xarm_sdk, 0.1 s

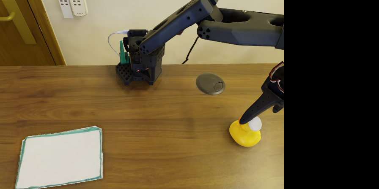R 138 234 78, 9 7 -99, -42 91 3, 80. Camera 331 -2 385, -60 2 -80, 2 100 2
arm.set_servo_cartesian([137.7, 234.1, 78.1, 178.4, 6.5, -155.3])
arm.set_gripper_position(588)

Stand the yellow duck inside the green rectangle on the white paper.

arm.set_servo_cartesian([139.4, 233.0, 51.0, 180.7, 3.4, -155.1])
